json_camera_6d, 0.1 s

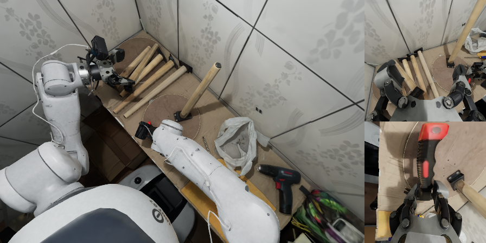R -69 64 793, -11 5 99, 35 -93 9, 36. L -197 -207 667, 90 -26 35, 36 90 -26, 120. Camera 840, 0 -29 -96
{"right": {"position": [-0.069, 0.064, 0.793], "rotation": [-0.929, -0.361, -0.083, 0.354, -0.931, 0.086], "gripper": 0.036}, "left": {"position": [-0.197, -0.207, 0.667], "rotation": [0.245, -0.359, -0.901, 0.363, 0.895, -0.258], "gripper": 0.120}}

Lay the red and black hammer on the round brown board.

{"right": {"position": [-0.076, 0.043, 0.813], "rotation": [-0.906, -0.417, -0.073, 0.412, -0.909, 0.069], "gripper": 0.000}, "left": {"position": [-0.197, -0.207, 0.667], "rotation": [0.245, -0.359, -0.901, 0.363, 0.895, -0.258], "gripper": 0.120}}
